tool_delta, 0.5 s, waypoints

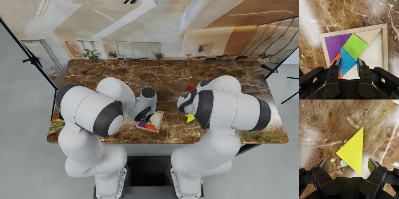R 303 1084 503, 0 100 0, 49 0 -87, 77. L 4 1083 454, 0 100 0, 41 0 91, 30. Camera 1144, 1 88 48, 100 -1 0

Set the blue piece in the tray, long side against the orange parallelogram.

R507502503500500500500 L489506503500500482470
